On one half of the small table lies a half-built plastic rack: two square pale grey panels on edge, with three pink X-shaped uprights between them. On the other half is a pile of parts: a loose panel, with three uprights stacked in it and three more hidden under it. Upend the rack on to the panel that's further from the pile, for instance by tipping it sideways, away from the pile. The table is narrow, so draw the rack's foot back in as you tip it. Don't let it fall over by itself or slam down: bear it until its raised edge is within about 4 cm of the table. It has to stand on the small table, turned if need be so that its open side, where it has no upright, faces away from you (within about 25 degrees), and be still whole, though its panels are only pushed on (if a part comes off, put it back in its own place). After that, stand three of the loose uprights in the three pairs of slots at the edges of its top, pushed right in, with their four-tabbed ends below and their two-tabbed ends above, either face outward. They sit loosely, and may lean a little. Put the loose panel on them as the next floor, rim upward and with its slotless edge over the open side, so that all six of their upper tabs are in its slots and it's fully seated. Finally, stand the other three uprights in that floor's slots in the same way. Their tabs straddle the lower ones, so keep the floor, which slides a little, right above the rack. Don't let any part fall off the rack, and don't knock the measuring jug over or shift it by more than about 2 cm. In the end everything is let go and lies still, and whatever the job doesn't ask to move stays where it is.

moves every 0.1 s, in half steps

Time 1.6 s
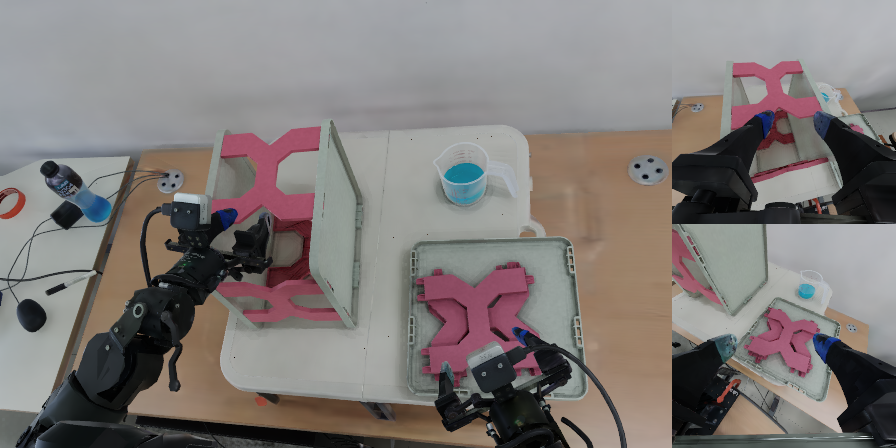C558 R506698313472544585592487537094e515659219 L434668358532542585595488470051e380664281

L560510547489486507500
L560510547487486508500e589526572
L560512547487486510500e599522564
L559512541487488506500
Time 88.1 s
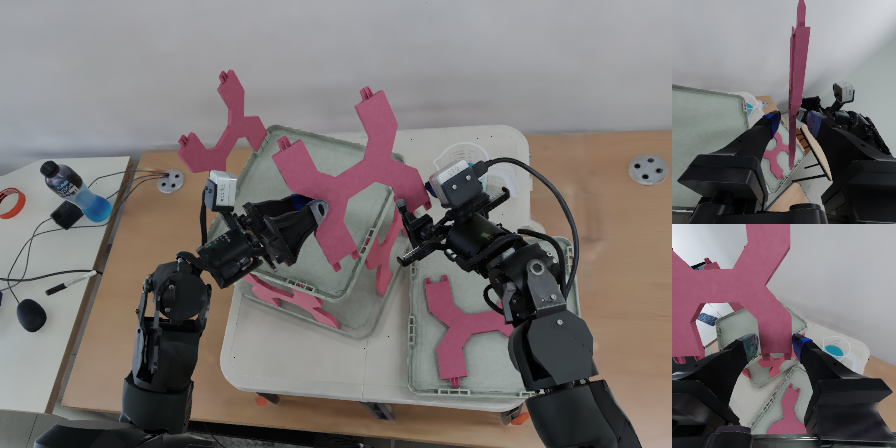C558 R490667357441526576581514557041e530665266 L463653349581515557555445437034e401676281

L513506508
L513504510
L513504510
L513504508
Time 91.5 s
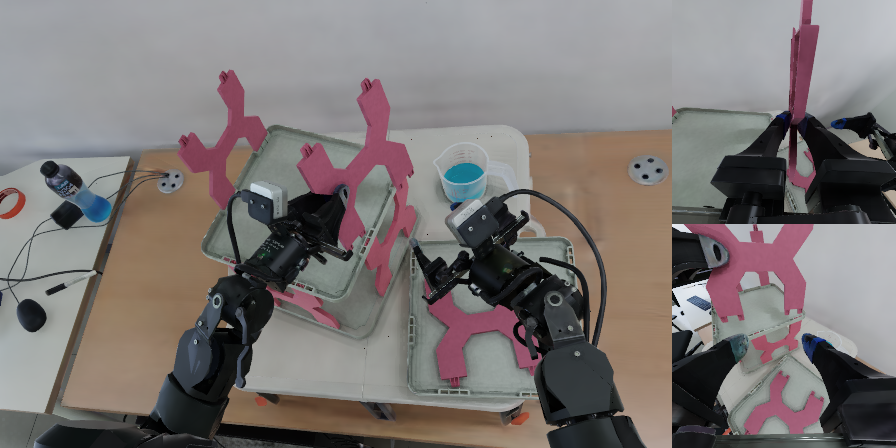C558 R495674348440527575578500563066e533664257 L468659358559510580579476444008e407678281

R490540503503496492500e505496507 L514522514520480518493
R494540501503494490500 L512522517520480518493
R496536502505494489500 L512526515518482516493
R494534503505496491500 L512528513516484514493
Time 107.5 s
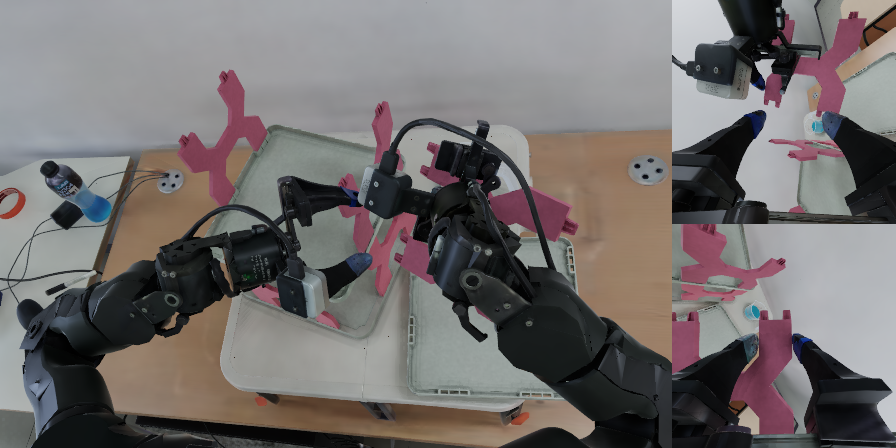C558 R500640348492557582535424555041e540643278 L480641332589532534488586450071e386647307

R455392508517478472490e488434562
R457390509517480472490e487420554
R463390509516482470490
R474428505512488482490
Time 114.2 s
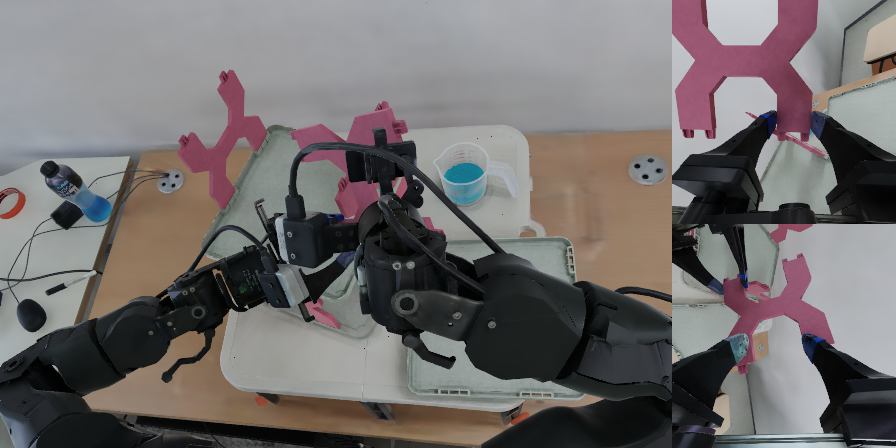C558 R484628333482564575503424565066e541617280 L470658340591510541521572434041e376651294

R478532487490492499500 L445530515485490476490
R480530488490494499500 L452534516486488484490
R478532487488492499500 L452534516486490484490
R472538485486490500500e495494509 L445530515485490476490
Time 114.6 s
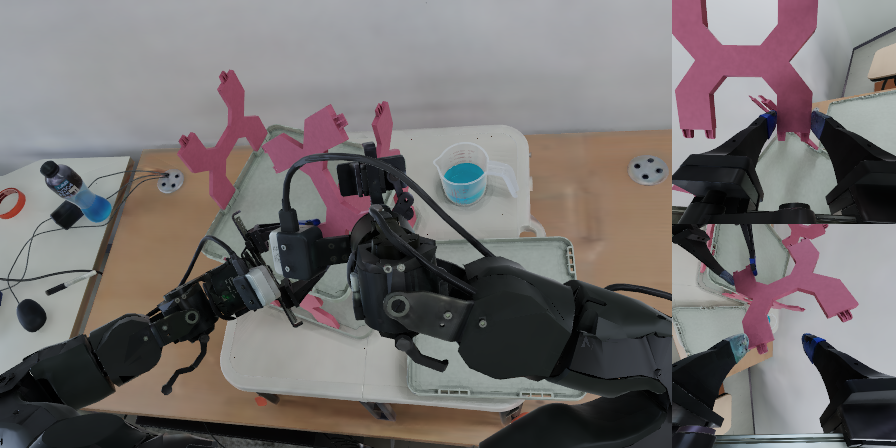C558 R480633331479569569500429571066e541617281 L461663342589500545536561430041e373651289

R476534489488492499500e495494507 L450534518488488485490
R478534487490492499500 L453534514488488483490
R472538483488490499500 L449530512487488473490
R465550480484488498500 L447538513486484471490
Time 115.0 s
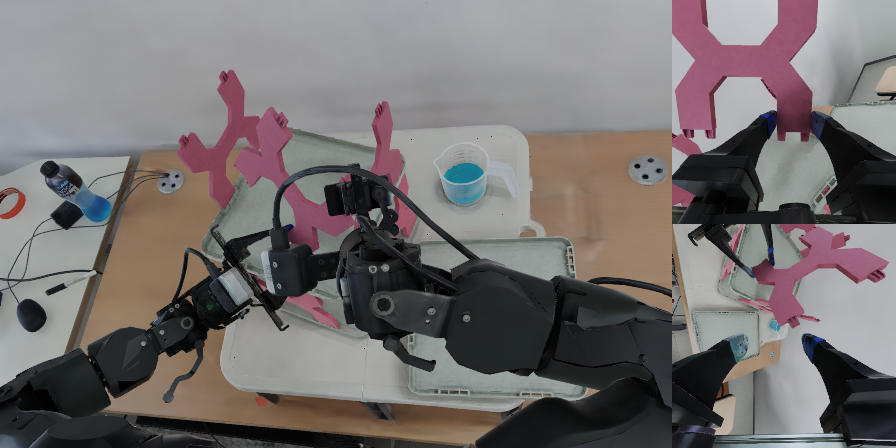C558 R475640328475575562496436576066e539617283 L451669345584491553550549428041e372652285

R465550480482488498500 L457534507490482471490e511532472
R465550480482488500500 L478522501494480468490e519542473
R466550482484488500500 L495516495496480464490
R466550482484488500500e482532532 L505510489498482464490
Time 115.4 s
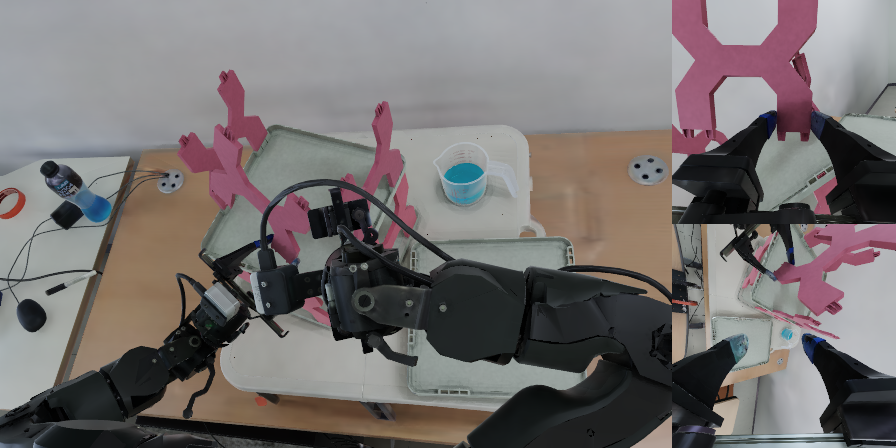C558 R470648325472580552490443582066e537619288 L445673346575479563566537434041e374657281

R465550480482488500500e480536533 L503512492498480464490
R465550480482488500500 L503510490500480464490
R468548482484490500500 L503510490500480464490
R468550482484490498500 L503510490498480464490
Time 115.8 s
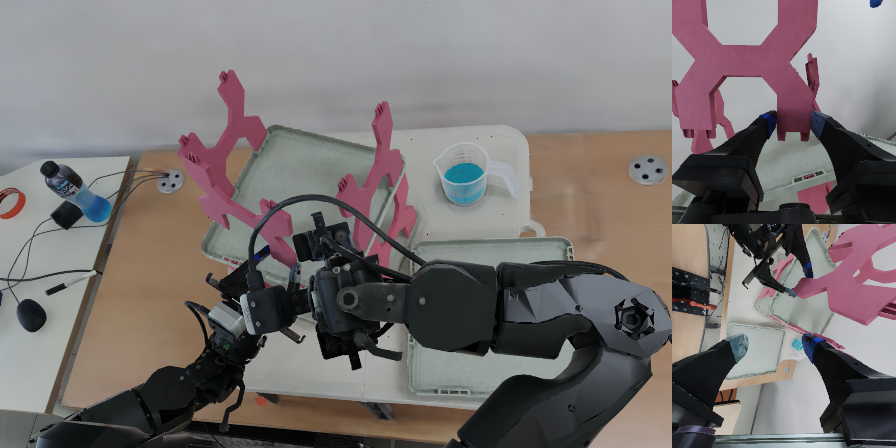C558 R463658321468586540483453587066e533624293 L443676344559463572580522445041e380665278

R468550482482488498500 L501510492498480464490
R470546484484490500500e474544521 L503514492498482470490
R474538485486492500500e478546517 L503516494499486476490
R476530485488492501500 L503514496500490480490
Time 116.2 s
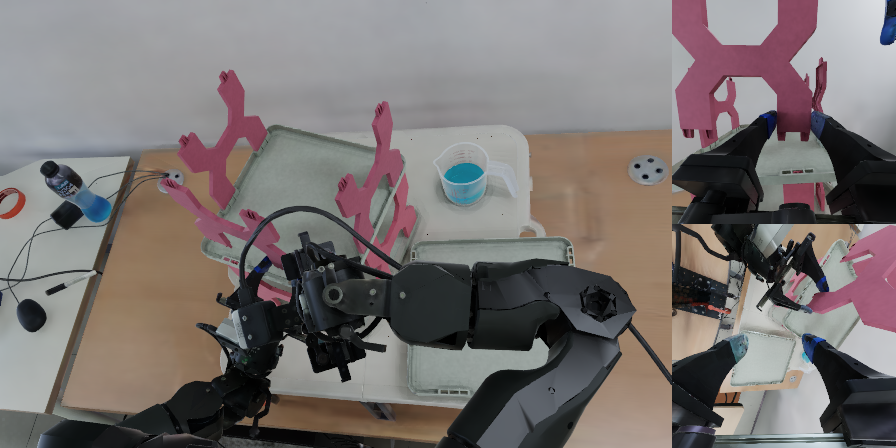C558 R457667318466590527476464590066e528631298 L442678342542453578589505455041e388672274

R487518494494496501500 L504508498498494486490
R490514497496498500500 L508510497497496490490
R487516496496496500500 L508514497499498492490
R489516493494496501500 L508516497499500494490
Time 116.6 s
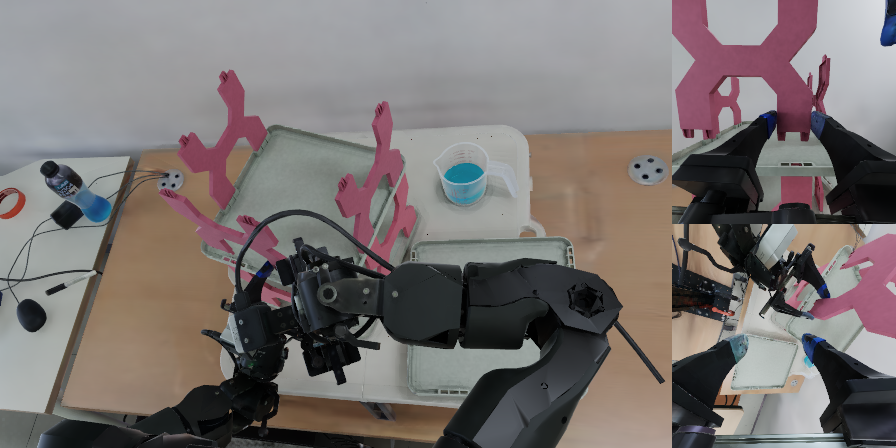C558 R455669317465591524475466591066e527633299 L442681342538452579590502457041e391674274

R491514495494496501500 L508516499
R491514495e488522503 L508512499499498494490
R489514495496498499500e488524503 L510510499499498492490
R489514493494496499500 L510510499499500492490
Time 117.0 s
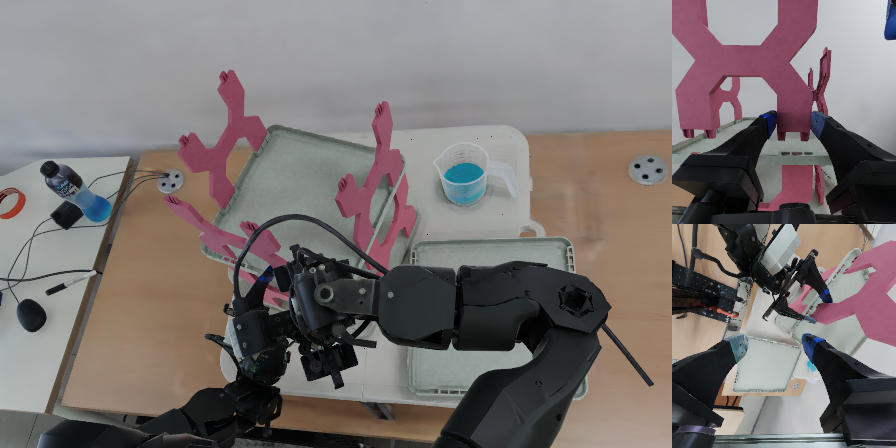C558 R453672316465592520472470591066e525636299 L442685342538452579591502458041e393675273

R494508499 L510506499499500494490
R498504500 L510500501e515508490
L512496499499500494490e513508490
L508498499497498494490
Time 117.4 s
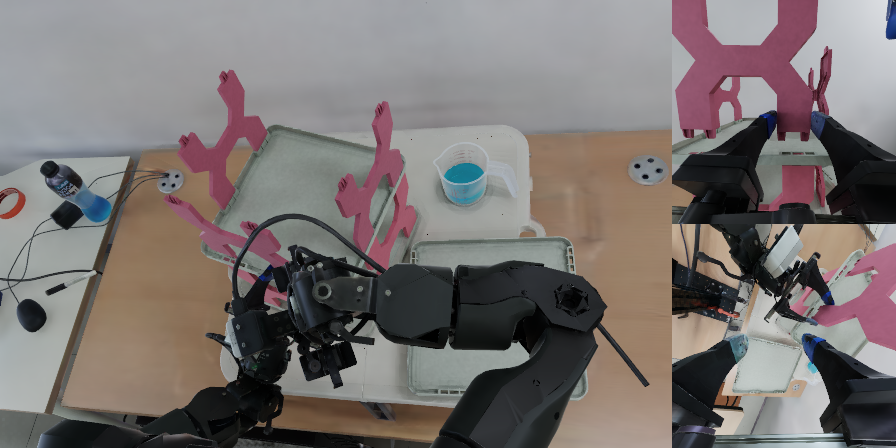C558 R453673316465592519472471591066e524637300 L442685343538451579591502458041e394676273

L510500497497500494490
L510496497499500494490
L508496497
L504498498
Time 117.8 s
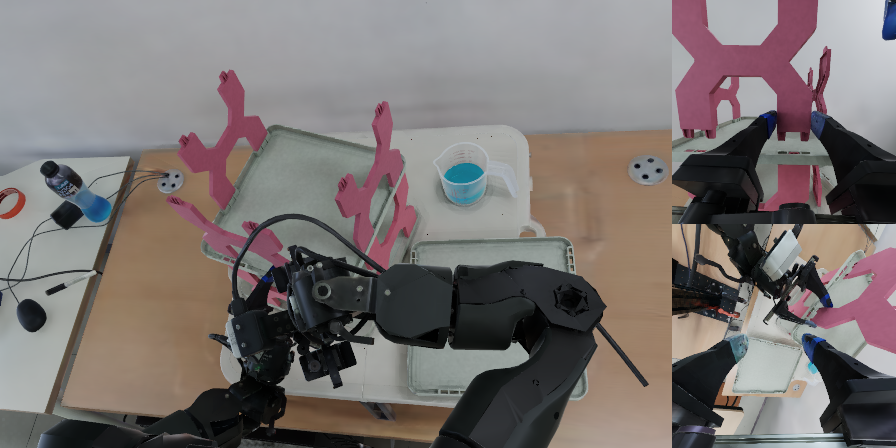C558 R453673316465592519472471591066e524637300 L443685342537451579591500458041e395676273

hold
hold
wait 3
L502502498498500500490
L502502498
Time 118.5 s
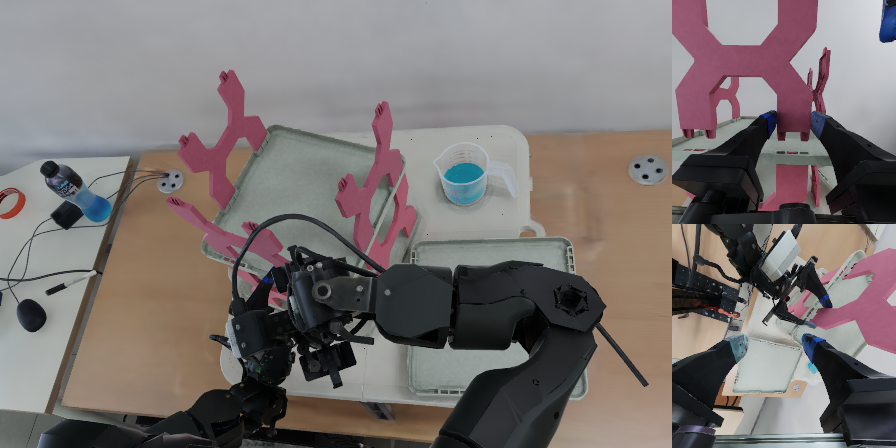C558 R453673316465592518472471591066e524637300 L443685342537451579591499458041e395676272

L502504498496498500490
L502506498
L500506498
L500508500
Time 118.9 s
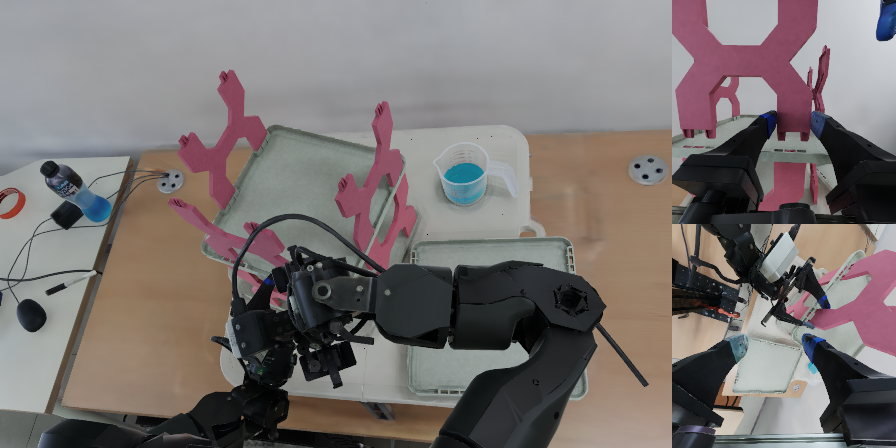C558 R453673316465592518472471591066e524637300 L443686341536453580591499458041e396676272

L500508502
L500508502
L500508500
L500508500
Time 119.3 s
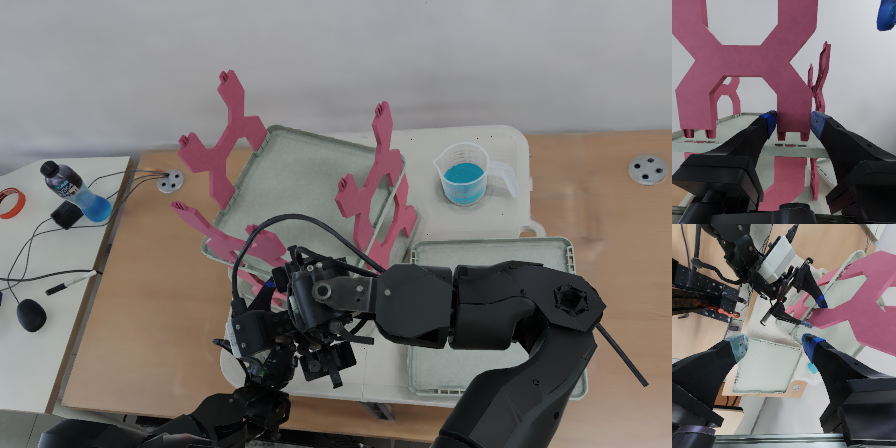C558 R453673316465592518472471591066e524637300 L443687341536453581591499459041e396677272

L500506502
L500504502
Le507504493
Le505502493
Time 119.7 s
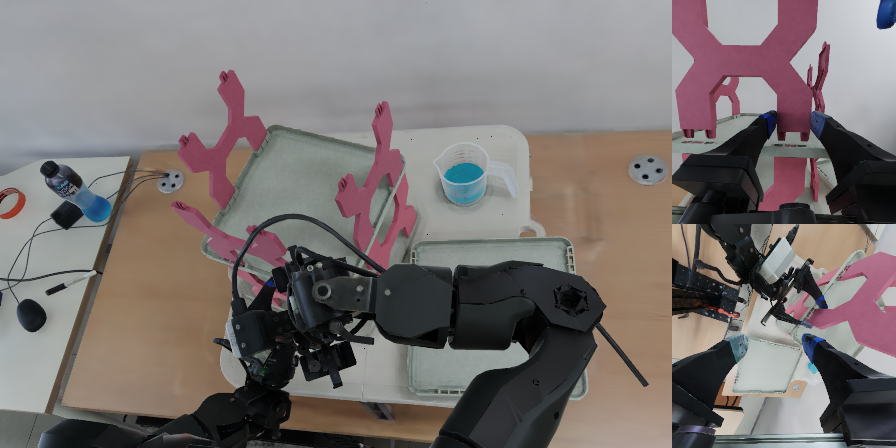C558 R453673316465592518472471591066e524637300 L443687341536452580591499459041e397677272

hold
hold
hold
hold
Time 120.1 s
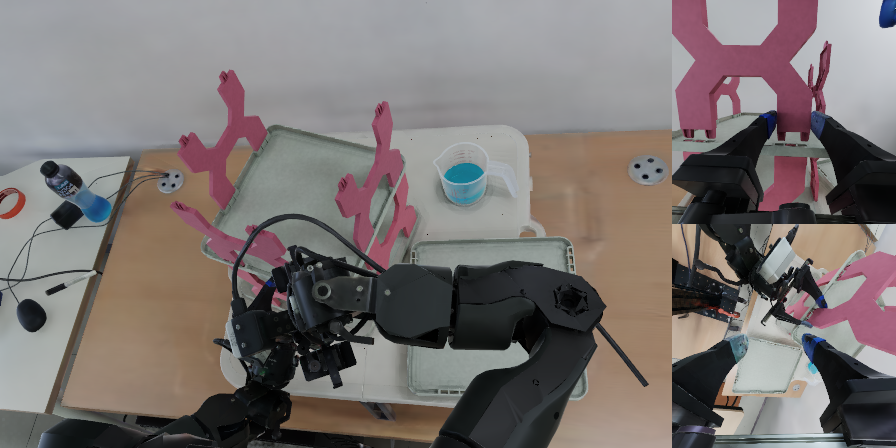C558 R453673316465592518472471591066e524637300 L443687342536453581591499459041e397677271

hold
L498502500
L498504502
L498506502
L500506500
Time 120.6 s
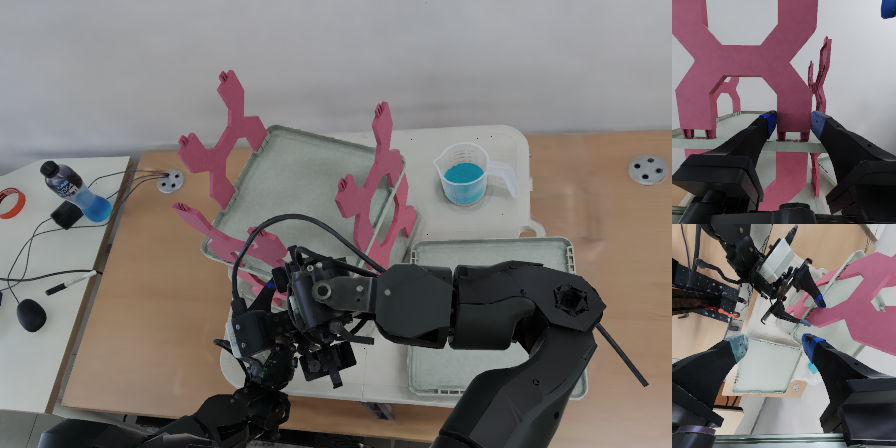C558 R453673316465592518472471591066e524637300 L443689341537453580591500458041e398677271

L500506502
L502508502
L502510502
L500510502
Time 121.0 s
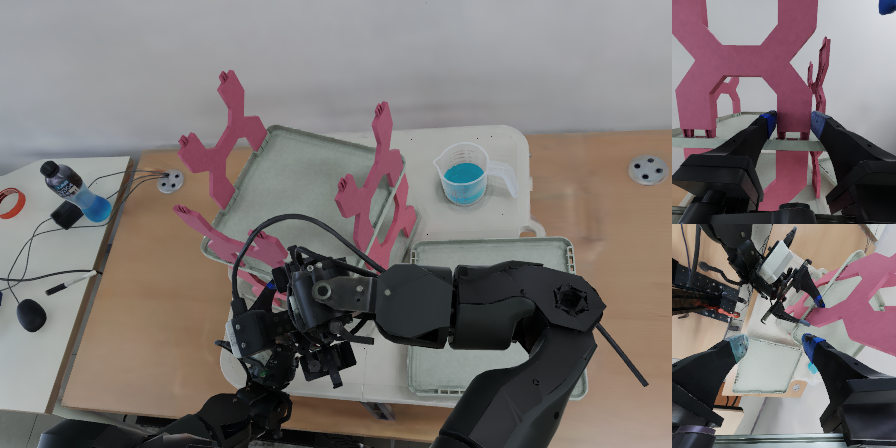C558 R453673316465592518472471591066e524637300 L443690341537453580591500458041e399678272

L500508502
hold
hold
hold
hold
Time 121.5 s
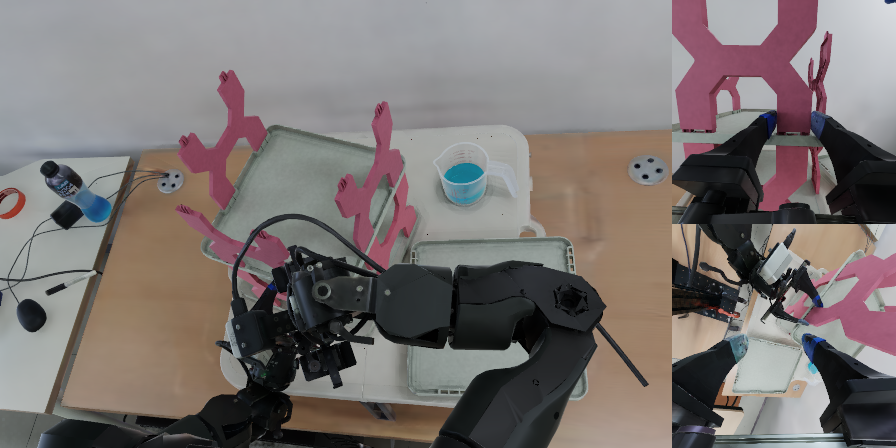C558 R453673316465592518472471591066e524637300 L443691342537454581591500458041e399678272

hold
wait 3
L500502500
L500504500
L500506502
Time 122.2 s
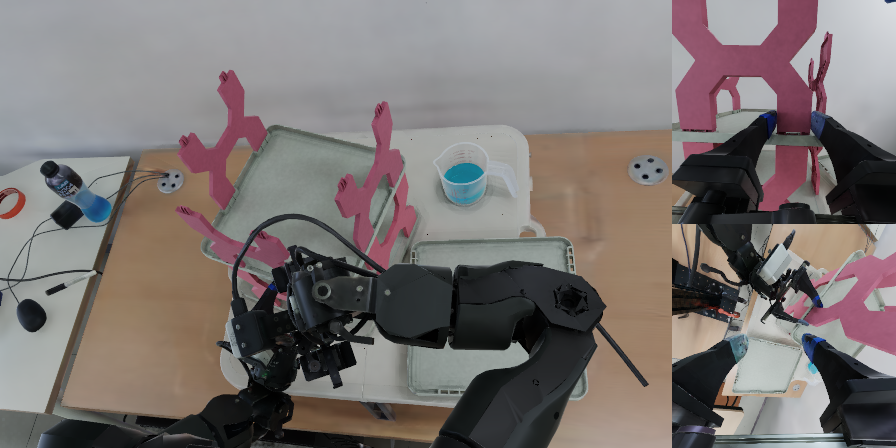C558 R453673316465592518472471591066e524637300 L443691342536453581591499459041e400678272

L500506502
L500504500500500502528
L500502500502500502528
L500500500500500500524
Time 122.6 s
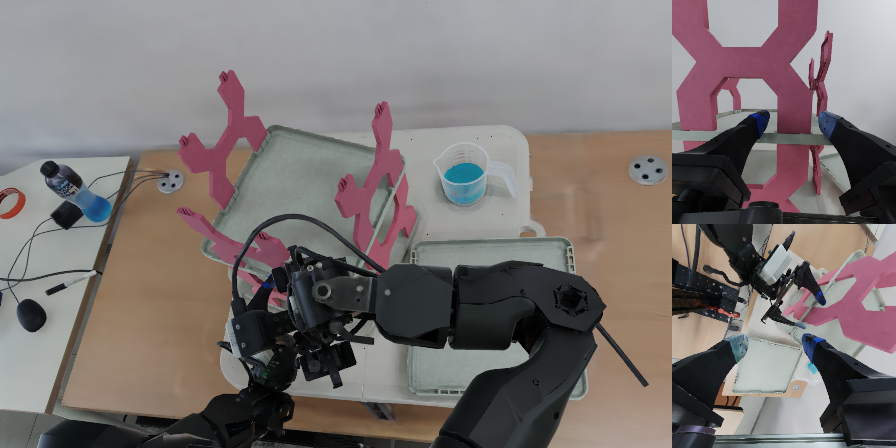C558 R453673316465592518472471591066e524637300 L443692342536453580591500459065e400678273

L502502500500500500505
hold
hold
hold
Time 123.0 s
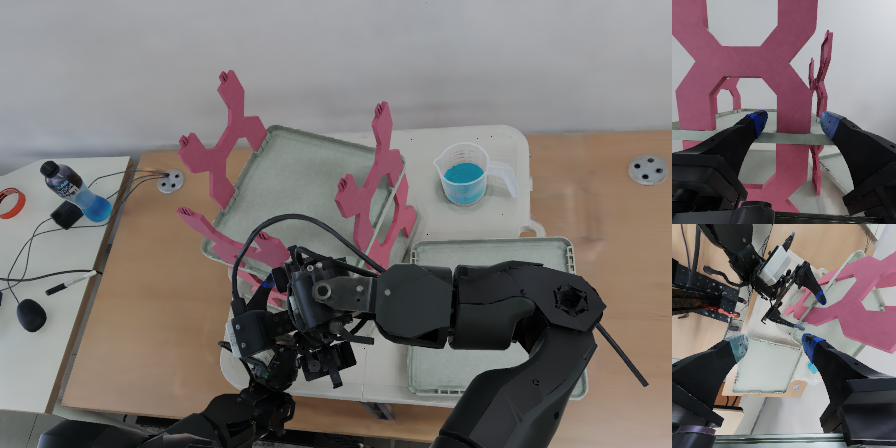C558 R453673316465592518472471591066e525638299 L443692342536453580591500459068e401678272

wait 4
R525514503501516506500 L492512481
R551530508501530512500 L481522462
R545524503499522506500 L486522469
R545524503499522506496 L498512470499502510500
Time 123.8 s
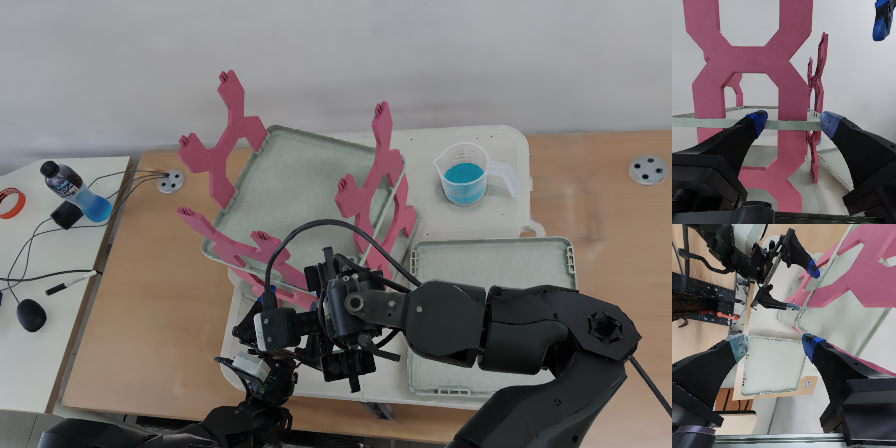C558 R459677317463590524486469594065e531641292 L441694337536452580591500459068e400678270

R551528508503530512500e540538433 L507500463506502517500
R545526503499524506500e529536444 L502502469504502514500e491498475
R542528497497524508500 L505492479507502521500e481494476
R553530506501530512500 L514476486512498529500
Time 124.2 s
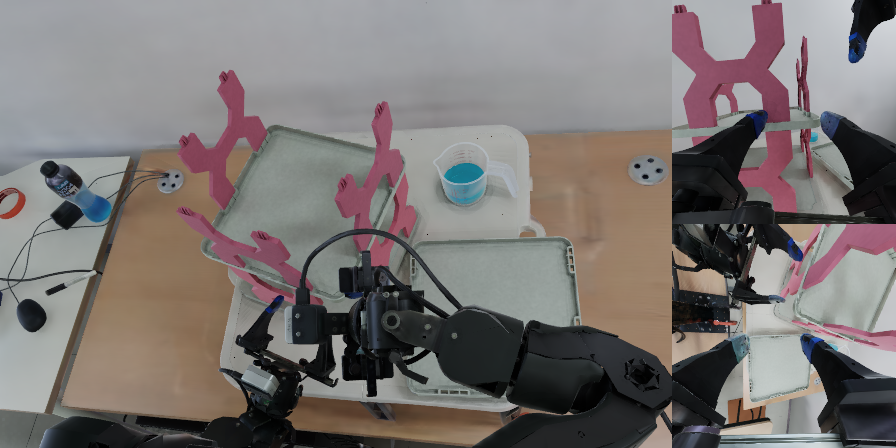C558 R467682319461586532505467594062e537646282 L446692331543453577590512458068e399678266

R547526502499524506500 L509476489511500521500
R547526502499524506495 L508480485509502523500
R553528508501530510495e522500437 L522478479512502533500
R549526504499522504500e516502452 L514480484511504521500
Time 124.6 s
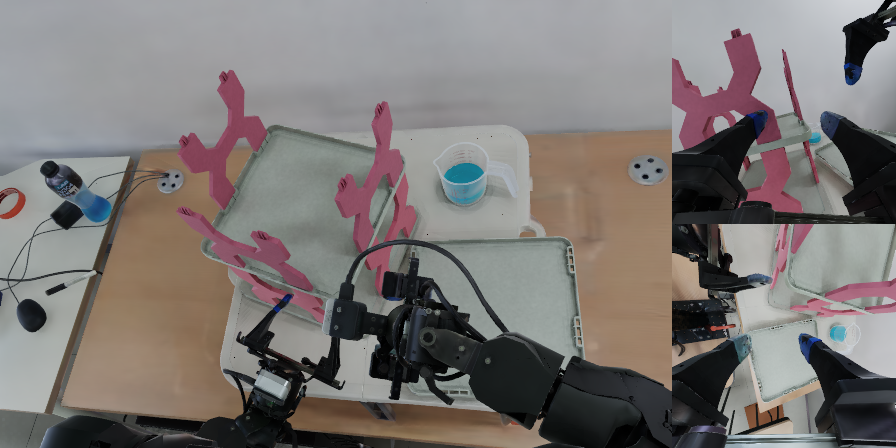C558 R476687320463584539523468592058e542645271 L451687328550454573587529459068e395676265

R544526501499522506500 L514480484509504521500
R556530509501532510500 L522478481512502533500e475488481
R549528504499524504500 L514480482511502521500e487492475
R549528504499524504495 L509480489508498519500
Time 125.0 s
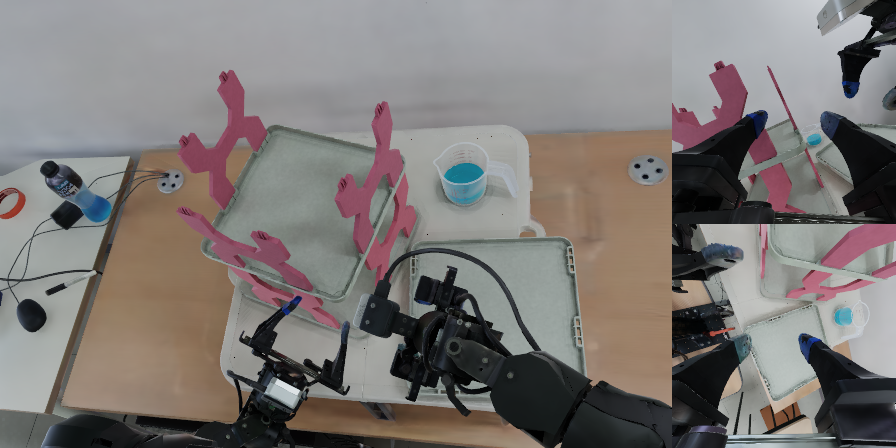C558 R484692321465583544538470588058e544644264 L456683325558456569581543460068e392675262

R558530509503532510495 L524474485512500529500
R551526504500524504500 L516476484510504519500
R550528500499522504500 L519480488508504519500e495496478
R557530507501530510500 L533478488514504531500e501498476
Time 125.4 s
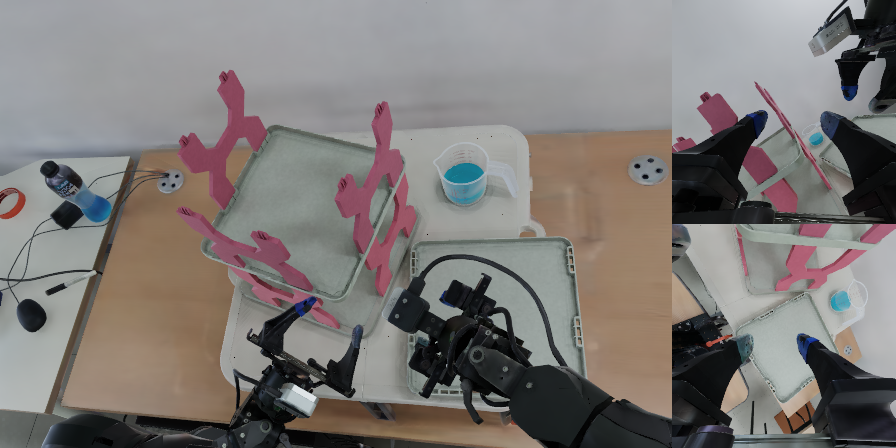C558 R493696323467578553557472577053e545641259 L462678322567463564570561463068e390674261

R551526504499524504500 L518476496510500517500
R548528500499522504495 L528468497510502513500
R555532505501530510495 L544468497513504523500
R550528500499524504500 L532470496512506513500e513506492
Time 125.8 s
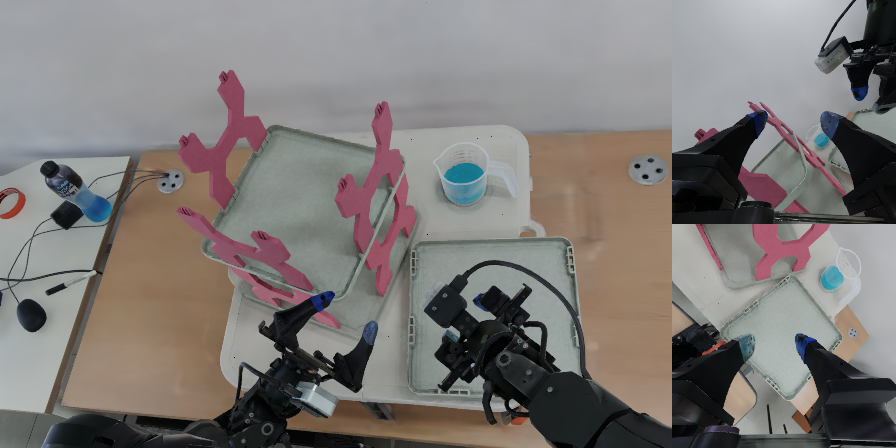C558 R502702324473577558571475566049e546640256 L469673321573467560560573467068e391674261

R548528500499522504500 L534470498512506513493e519508494
R555530507501530510500 L544468501515504522493
R551528502499524504500 L532468498512504513500
R546528500499522506495 L534464498514504512500
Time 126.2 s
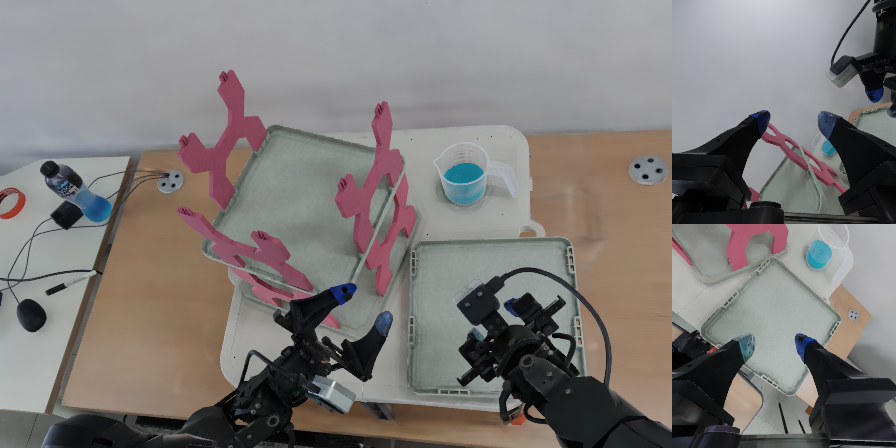C558 R511706325479576562581478554049e546640255 L476668321578470555551581472061e393675261

R555530505501530510495 L550468496515506524500
R549526502499524504500 L538466495512506513500
R543524503499522506500 L536464496513506510493
R552530510501528512500 L548468496517506522493
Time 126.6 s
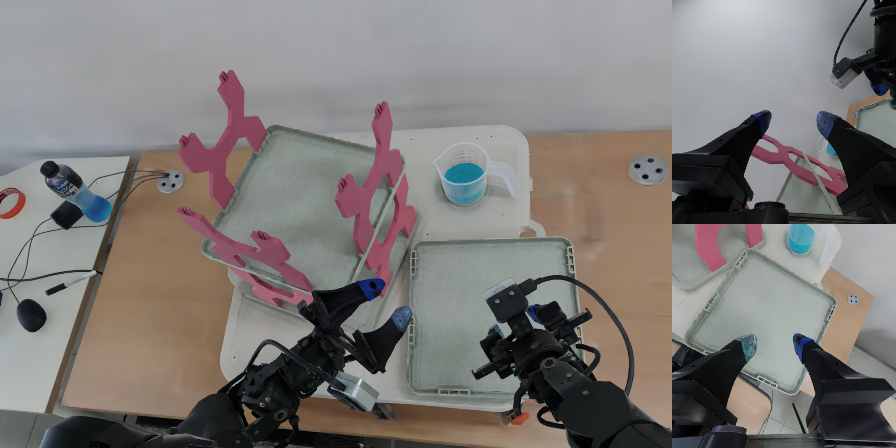C558 R518711326484574565590484541044e546640255 L484665321584479550536590477058e396677266

R545526505501522506500 L536464496514506512500
R543524505501522506495 L536462496514506512500
R550528510503530512495 L548468496515506524500
R543522505501522506500e493522495 L536464496512506513500
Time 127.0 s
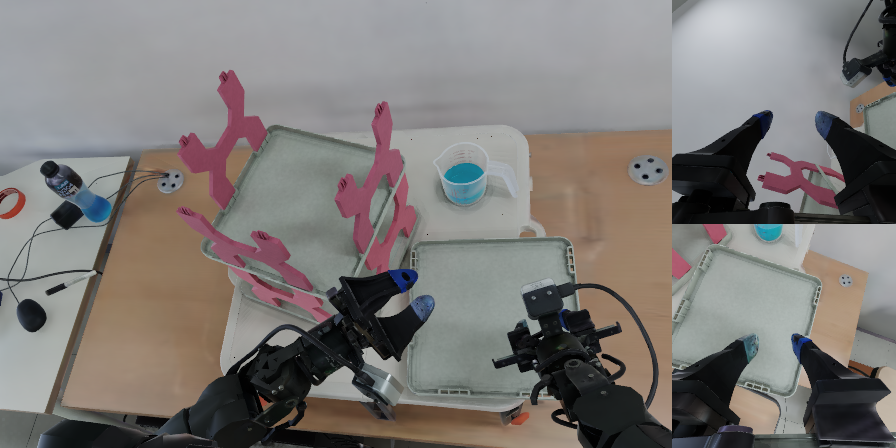C558 R528717328492573568597490522040e545644255 L493659320589488545521597485054e402678273

R539520503500518504500e491522493 L532466494511506509494
R537522506501522508500 L536478496512504517494
R543526503501524508500 L538470495514506514500
R525514505500514504500 L522478495509504507500
